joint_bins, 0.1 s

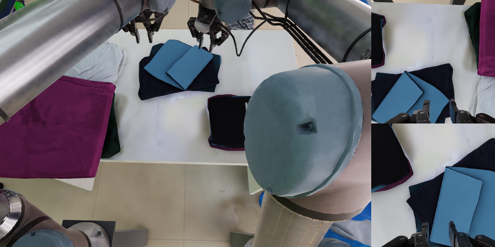R joints 100 -63 81 -110 -87 32, 637 -48 160, 2 4 -100, 36 93 5, 32. L joints 61 -77 86 -98 -90 -30, 574 141 259, 0 0 -100, -3 100 0, 31. Camera 76 -3 749, 41 3 -91, 3 -100 -2

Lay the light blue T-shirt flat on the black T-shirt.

129 131 126 128 128 132 93 128 128 128 128 128 128 91
